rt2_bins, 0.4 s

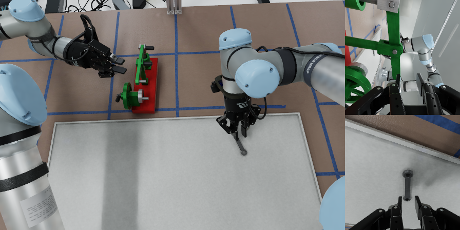R 430 -195 53, -48 -16 -86, 34 -94 -1, 26. L 617 162 177, -38 -92 7, 20 -1 98, 33. Camera 176 -4 792, 41 2 -91, -2 -100 -4

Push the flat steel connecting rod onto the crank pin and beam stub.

0 125 126 122 126 127 129 178 128 128 128 128 128 128 158
